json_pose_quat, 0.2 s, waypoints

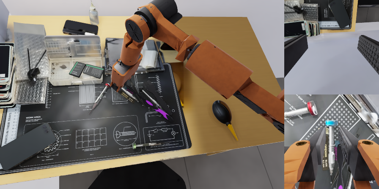R 498 46 20, 14 5 -99, 69 -72 6, 21. L 382 391 339, -3 -1 -100, -100 2 3, 73. Camera 200 88 608, 40 -17 -90, -13 -98 13
{"right": {"position": [0.498, 0.046, 0.020], "rotation": [0.002, 0.924, 0.376, 0.077], "gripper": 0.021}, "left": {"position": [0.382, 0.391, 0.339], "rotation": [0.015, 0.699, -0.715, -0.006], "gripper": 0.073}}

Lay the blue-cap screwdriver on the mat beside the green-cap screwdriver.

{"right": {"position": [0.498, 0.047, 0.020], "rotation": [-0.002, 0.924, 0.375, 0.077], "gripper": 0.011}, "left": {"position": [0.382, 0.391, 0.340]}}
